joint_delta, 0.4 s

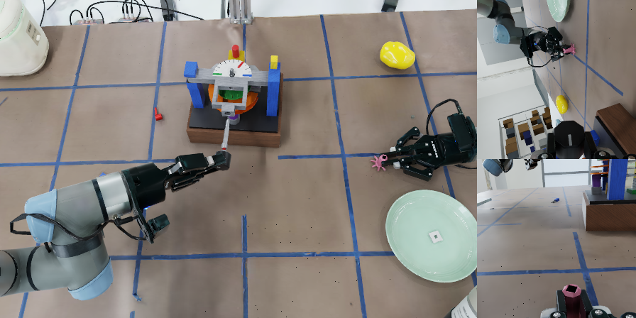R joints 54 -47 98 -74 -41 -162, 528 -342 26, -4 97 -26, 100 4 0, 17. L joints -84 -115 -143 33 26 143, 457 44 187, 41 -86 -29, 5 34 -94, 30. Camera 177 -28 802, 42 4 -91, -1 -100 -5

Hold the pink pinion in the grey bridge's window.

R505472499521500501488 L500500500500500500489
